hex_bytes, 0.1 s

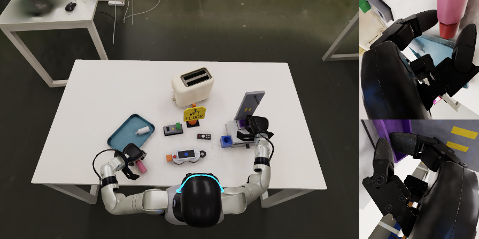R 348 959 512, -10 93 36, -9 -37 92, 2, tips 7 82 126, 6 91 123, -40 45 61. L -212 1027 349, -3 100 2, -81 -1 -59, 37, tips -4 -64 132, -4 -106 134, -41 -42 56. Camera 1046, 0 87 50, 100 0 0

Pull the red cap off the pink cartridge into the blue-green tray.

800800800800800800FFF8008008008008008008008008007FC80480A8017F57FAFFF80B7C57F580B82D7F7800800800
